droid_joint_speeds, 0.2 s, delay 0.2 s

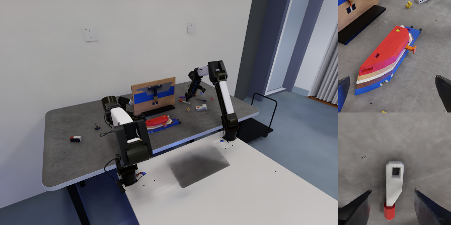R joints -10 126 103 -49 -15 137, 492 -350 36, 28 18 -94, -56 83 -1, 42. L joints -3 42 33 -34 47 37, 208 164 172, 44 -76 -48, -86 -50 0, 88. Camera -577 430 666, 75 -43 -49, -50 -87 0

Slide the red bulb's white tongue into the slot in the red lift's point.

[0.01, 0.04, -0.03, 0.08, 0.00, 0.01, 0.54, 0.00, 0.00, 0.00, 0.00, 0.00, 0.00, 0.00]
